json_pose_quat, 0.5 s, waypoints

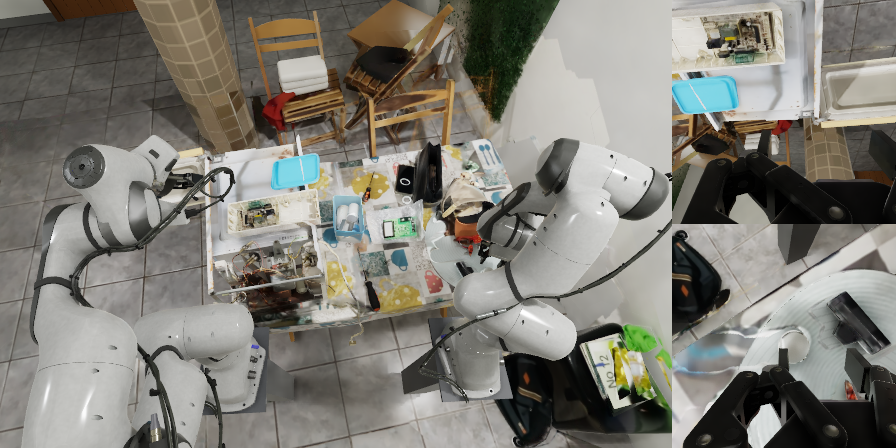R 288 -542 87, -20 10 -97, 42 91 1, 57. L 352 407 593, 49 -2 -87, -1 100 -3, 88. Camera -174 32 1330, 47 -1 -88, -5 -100 -2
{"right": {"position": [0.288, -0.542, 0.087], "rotation": [0.111, -0.215, -0.970, -0.028], "gripper": 0.057}, "left": {"position": [0.352, 0.407, 0.593], "rotation": [0.255, -0.011, 0.967, -0.014], "gripper": 0.088}}

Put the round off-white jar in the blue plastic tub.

{"right": {"position": [0.282, -0.559, 0.077], "rotation": [0.105, -0.208, -0.972, -0.019]}, "left": {"gripper": 0.089}}
